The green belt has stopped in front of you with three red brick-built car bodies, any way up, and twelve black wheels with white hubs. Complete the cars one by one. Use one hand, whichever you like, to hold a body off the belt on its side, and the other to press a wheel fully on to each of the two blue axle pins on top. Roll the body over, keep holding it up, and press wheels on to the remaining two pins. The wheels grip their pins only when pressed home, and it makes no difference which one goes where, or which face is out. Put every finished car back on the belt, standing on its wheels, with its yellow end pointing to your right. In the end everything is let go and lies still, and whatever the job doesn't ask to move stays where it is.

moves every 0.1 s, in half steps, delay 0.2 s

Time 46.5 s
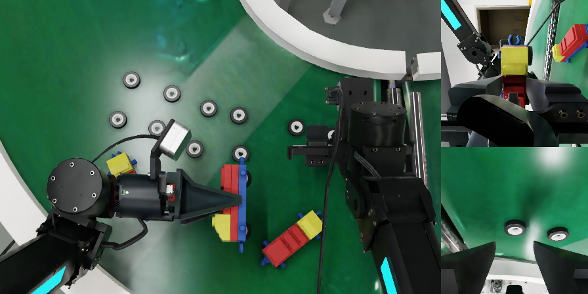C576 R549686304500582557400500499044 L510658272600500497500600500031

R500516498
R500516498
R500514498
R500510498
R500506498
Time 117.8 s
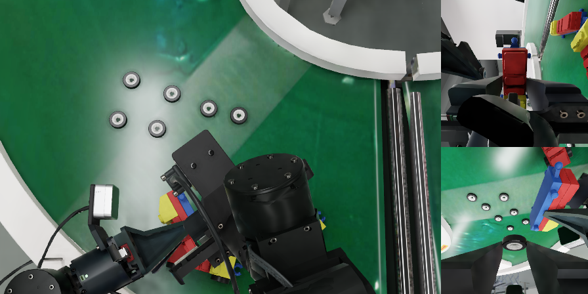C576 R501644273466582545421501439027 L495658265588500548500600500031

R478516501
R482516502497496497490
R482516500
R485516499
R488516501498498498490
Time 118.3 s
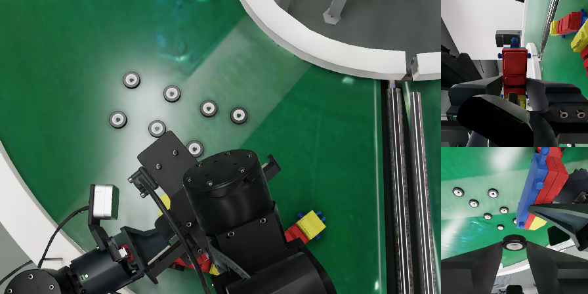C576 R494646274465583543424502435027 L495658265588500548500600500031

R491516504
R489518506
R489516505
R495512503
R498510502
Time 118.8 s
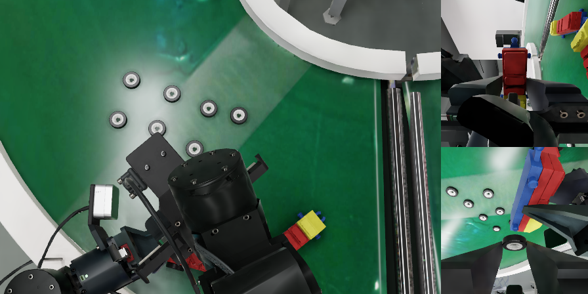C576 R491648274465583542425502434027 L495658265588500548500600500031

R500510502
R500510502
R500510502
R500510502
R500510502
R500508502
R500508502
R500508502
R502508502
R502508500
R502506500
R502506500
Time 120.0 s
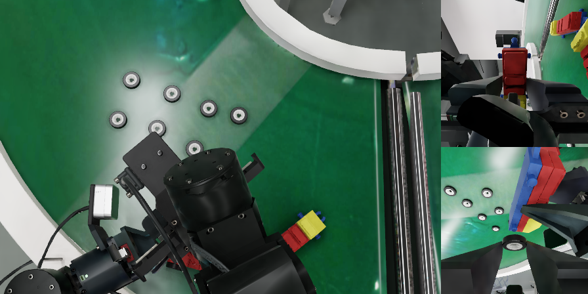C576 R491648274465583542425502434027 L495658265588500548500600500031

R500506500
R500506500
R500506500
R502506500
R502506500
R500506500
R500504502
R500504502
R500504500
R502506500
R502506500
R500504500
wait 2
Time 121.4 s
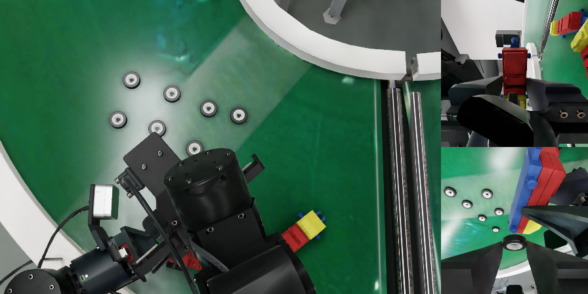C576 R491649274465584542425502434027 L495658265588500548500600500031

R500504500
R500504500
R502510500
R503516497
R503518497
R502512502
R502508502
R502512500
R502512500
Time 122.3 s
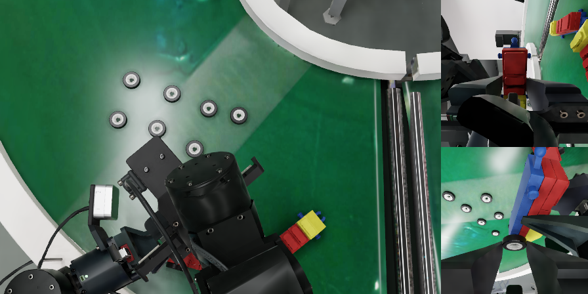C576 R491652274465584542425501434027 L495658265588501548500600499031

R502512500
R502508500
R502506500
R503504497
R503504497
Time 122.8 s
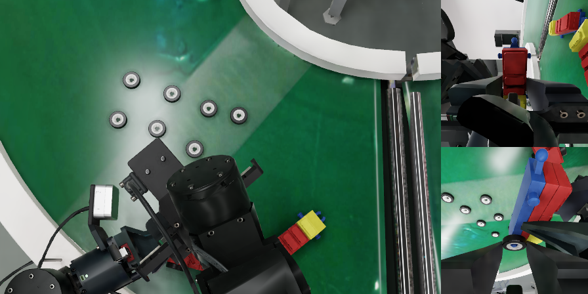C576 R491654274465583543425502434027 L495658265588501548499600499031

R503504497
R503506497
R503506497
R503506497
R503506497
R503506497
R503506497
R504504499
R502504498
R502502498500498498514
R502500498500498498511
R502488500500500498507
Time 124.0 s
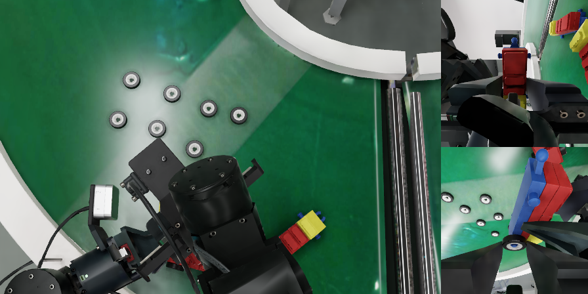C576 R491654274464583543425501434028 L495658265588501548499600499031

R497478497
R498466502498496498500 L500504502
R496458511500492500500 L500512502495500503490
R500470527499478504500 L500512500495500503490
R503486540498468509500 L500514500495500503490
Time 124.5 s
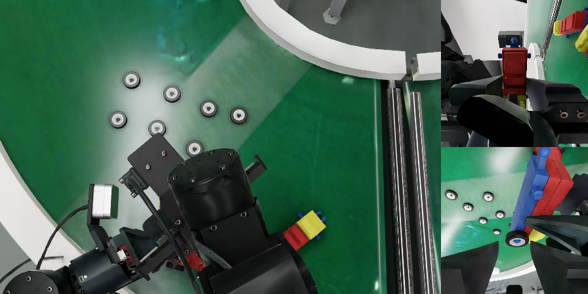C576 R492649275465584542425502434037 L495656265588498547501600502031

R510514547500462510508 L498514500495500503490
R512530545503458512508 L500512500495500503490
R511544541505460513505 L500512500495500503490
R510554535507464515500 L498514500495500503490
R506552529507470513500 L498514500494500501490
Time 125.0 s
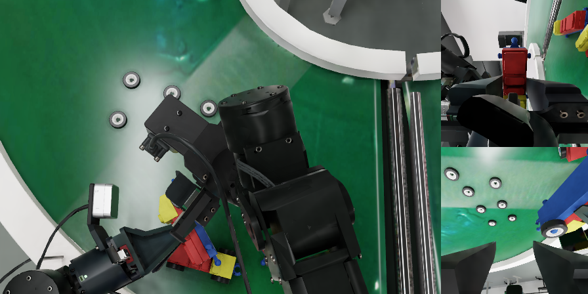C576 R495651286452581532442498419044 L495656265588498547501600502031

R506548529511472514500 L498514500494500501490
R507542525511476514500 L498512500494498501490
R507536523511480514500 L498512500492498502490
R501522516508486510500 L498512500493500504490
R496518511508488510500 L498514500493500504490
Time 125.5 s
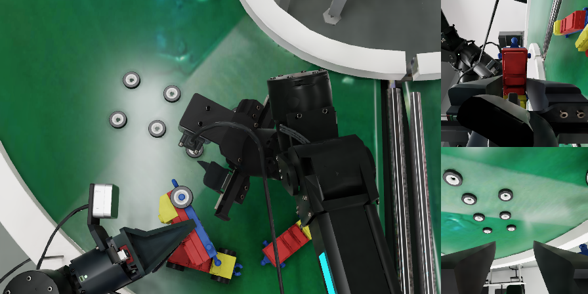C576 R500664292440576524459497409044 L495656265588498547501600503031

R495516507508488508500 L498516500493500504490
R498518509506490509500 L498514500492498502490
R500514508504492507500 L498514502494498501490
R497512507504494507500 L500514500494500501490
R495504503503494505500 L500514500492500502490
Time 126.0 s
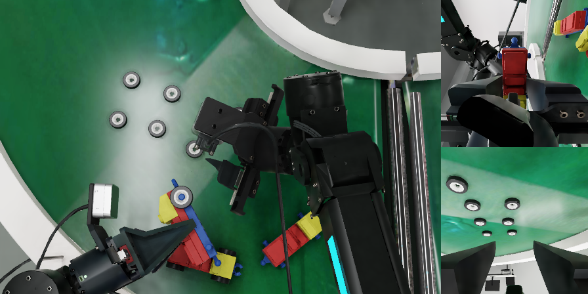C576 R501670294435572523465499406044 L495656265588498547501600502031

R495506503503496505500 L498512500492500502490
R494508501503496505500 L498514500492498502490
R495510503503496505500 L498514502492498502490
R495500503503496505500 L500514500492500502490
R493496504503496505500 L498514500492500502490
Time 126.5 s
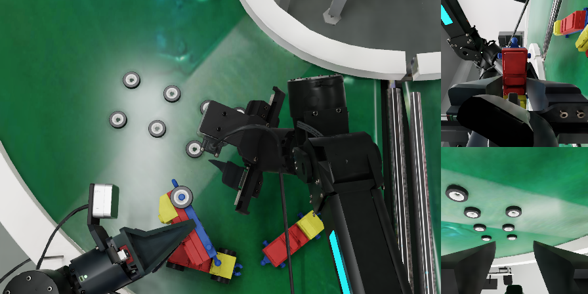C576 R502674294434571522467499406044 L495656265588498547501600503031

R492498502 L498514500492500502490
R492496500 L498514500492498502490
R492496500 L498514502492498502490
R492494502 L498514500492500502490
R492494502 L498514500492500502490
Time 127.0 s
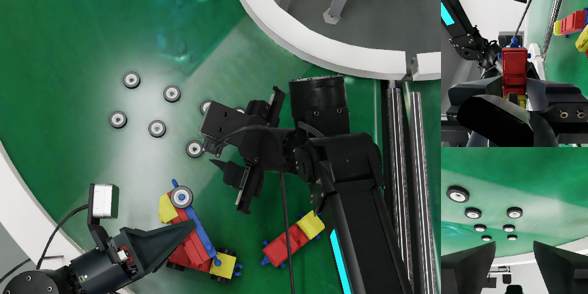C576 R502674295433571522468499405044 L495656265588498547501600503031

R492494502 L498514500492500502490
R492496500 L498514500493498504490
R492494500 L498514502492498502490
R492494500 L498512500
R492494502 L500510500
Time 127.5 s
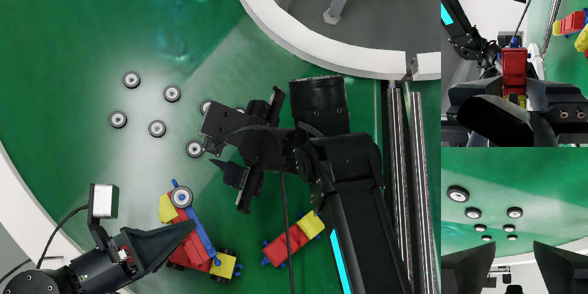C576 R502674295433571522468499405044 L495656265588499547500600502031

R492494502 L500508500
R494494499 L500508500
R494496499 L498508500
R494496499 L498508500
R492494502 L498508500
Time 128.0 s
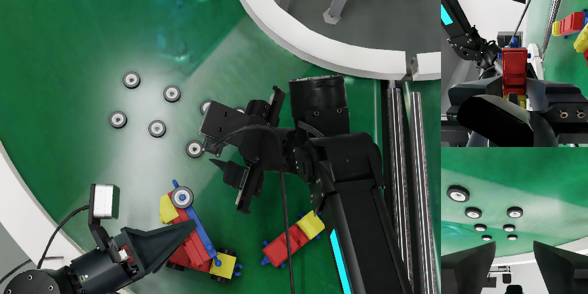C576 R502674295433571522468499405044 L495657265588499547500600501031

R492494502 L498508502
R492494502 L498508500
R492494500 L498508500
R494496499 L498508500
R494498499 L498508500
R494498499 L498508502
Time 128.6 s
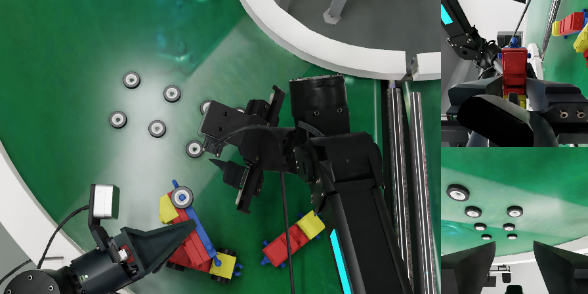C576 R502674295433570522468499405044 L495657265588499547500600501031

R494498499 L498508500
R494496501 L498506500
R494496501 L498506500
R494496499 L498508500
R496498499 L498508502
R496498499 L498508502
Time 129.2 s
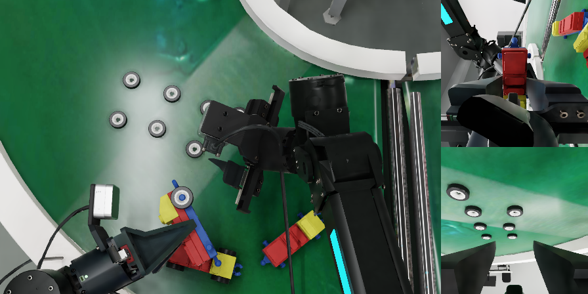C576 R502674295433570523468500405044 L495657265588499547500600501031

R494496501 L498508500
R494496501 L498506502
R483512506 L498506502
R473530508 L498508500
R463544510 L498508500
R461542510 L498506502
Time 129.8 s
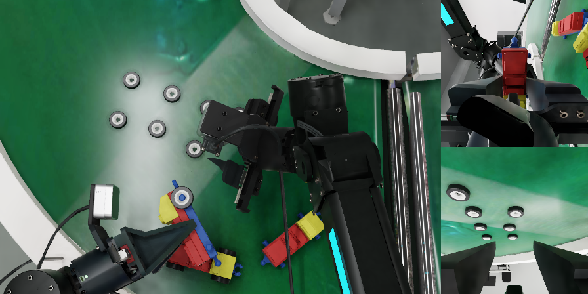C576 R501676296432570523468500405044 L495657265588499547500600501031

R468536511 L498506502
R478524511 L498506500
R484520510 L498506502
R487518507 L498506502
R487518505 L498508500
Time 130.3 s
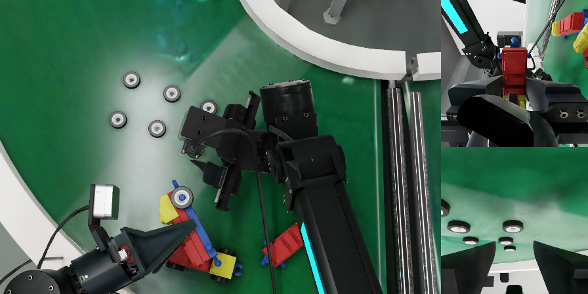C576 R495684297432570521469499405044 L495657265588499547500600501031

R489516505 L498506500
R491514504 L498506502
R493514504 L498506502
R495514503 L498506502
R495514503 L498506500
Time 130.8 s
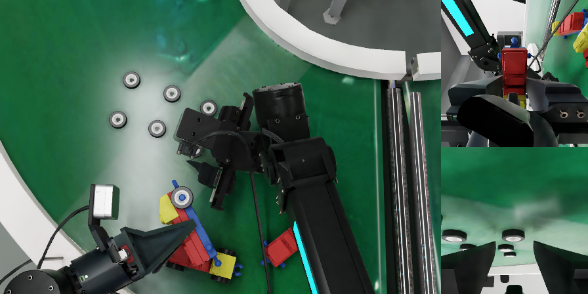C576 R493688297432570522469499405044 L495657265588499547500600501031

R496510501 L498506502
R496506501 L498506502
R494502501 L498504500
R495500503 L500504500
R496502501500500500470 L498504500
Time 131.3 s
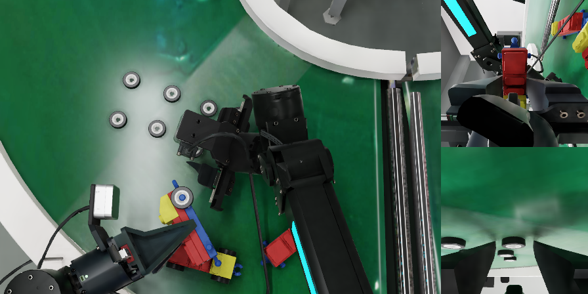C576 R493690298432570522469499405044 L495657265588500547500600500031

R496502501500500500470 L500504500
R496502501500500500481 L500504500
R496502501500500500487 L500504500
R496502501500500500487 L500504500
R496502501500500500487 L500504500
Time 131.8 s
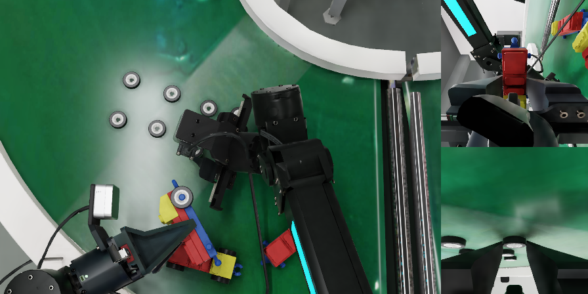C576 R493690298432569522469500405027 L495657265588500548500600500031

L500504500
L500504500
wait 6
R502482500
R503462497
R517428484
R529398473
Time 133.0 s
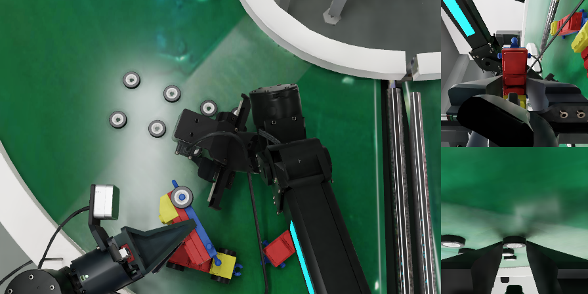C576 R492689298432570522469499405027 L495658265588500548500600499031

R542380460506502501490
R550384446
R542394431
R534398423
R517406410502498502490
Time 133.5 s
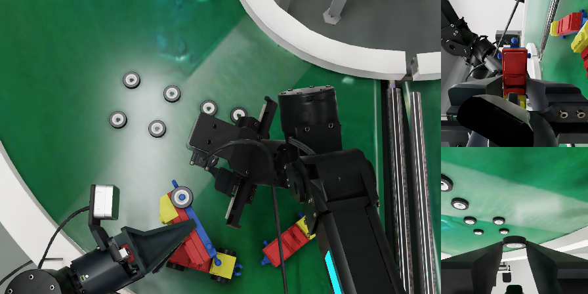C576 R500668288433570523467499406027 L495658265588500548500600499031

R508412404
R496434417
R490456437
R490470453502500500490
R493476469
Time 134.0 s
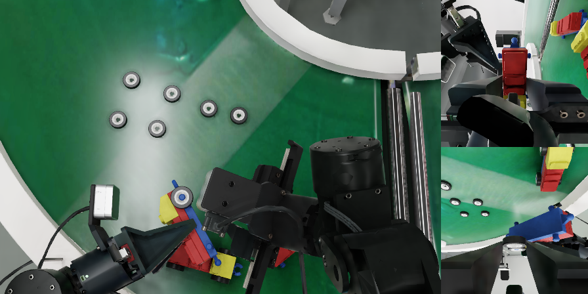C576 R503651269433570523468500405027 L495658265588500548500600499031

R495478477
R495484479
R495486479
R496484482
R497484486
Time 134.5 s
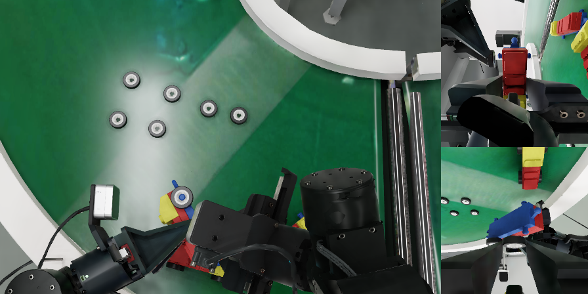C576 R501649261433571522468500405027 L495658265588500548500600499031

R496490491
R492496493
R493498497
R498492498
R500488500
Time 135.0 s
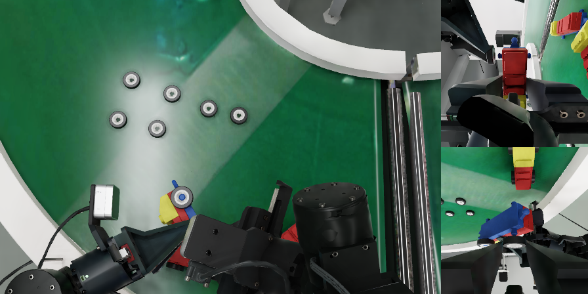C576 R500650258433571522468499405027 L495658265588500548500600499031

R500486500
R500486500
R502486500
R502486500
R502490500
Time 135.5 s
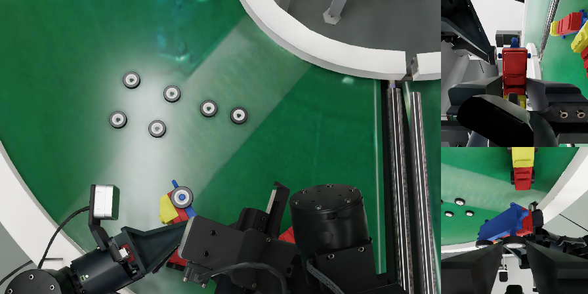C576 R499650258433571522468500405027 L495658265588500548500600499031

R500492500
R500492500
R502492502
R502492502
R502492500
R500492500
R500492500
R500492500
R502492500
R502492500
R500494500
R500496502
R500496502
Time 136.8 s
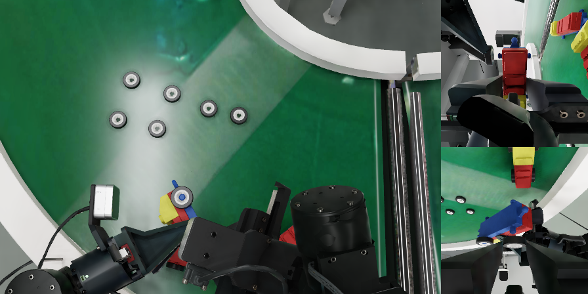C576 R499649258433571523468501405027 L495658265588500548500600499031

R500496500
R502496500
R502496500
R500494500
R500494502
R500494502
R502500502
R504506501
R504510501
R502510502
R502512502
R502512502
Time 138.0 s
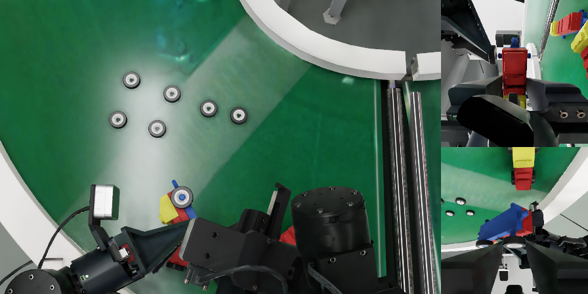C576 R499650258433571523468501405027 L495658265588500548500600499031

R502514502
R502514500
R502508500
R502504502
hold
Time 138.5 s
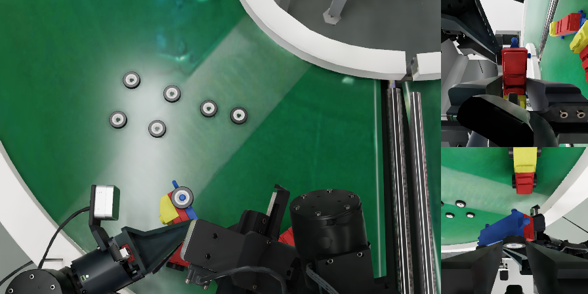C576 R499653258433570524467501405027 L495658265588501548500600499031

hold
hold
hold
hold
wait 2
R502500500500502498514
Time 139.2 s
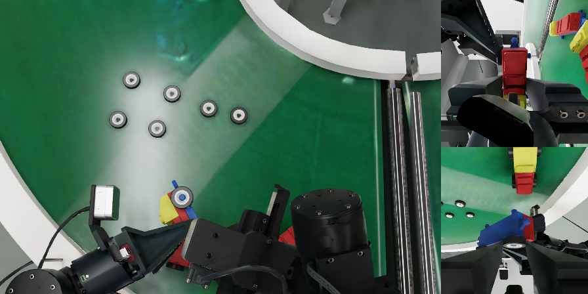C576 R499653258433570524468501405027 L495658265588501548500600499031

R502498500500502498511
R500486500500500500507
R498474498
R499460506498502500500
R503456512496506499500
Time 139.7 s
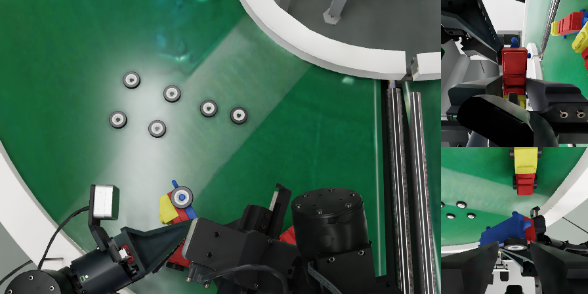C576 R500652259434571524467501406037 L495657265588500548500600500031

R514470536493518495508 L500504500526500517490
R525490556488528492508 L500504500554500531490
R519502541490522494505 L500502500547500527490
R521512538491522496500 L500500500558500532490
R523518550491526496500 L500500500577500543490
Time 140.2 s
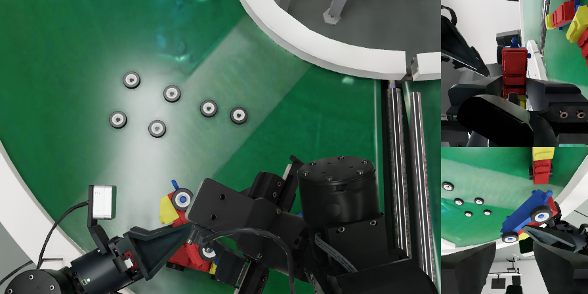C576 R503646267439574529457500409044 L495658265588501548490598517031

R524518552493526495500 L500502500572500540490
R523522550493528495500 L500502500574500541490
R523526556493530495500 L500502500582500546490
R522526553495528495500 L500502500574500541490
R520530553495528495500 L500502500577500543490
